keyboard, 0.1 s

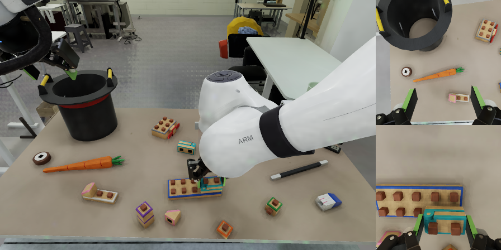R 75 515 375, 1 100 0, 99 -1 10, 63. L -305 218 452, 1 88 47, 100 0 -2, 82. Camera 562, 1 62 78, 100 -1 0

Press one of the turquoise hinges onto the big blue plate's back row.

R> d1 f2 s1 x40
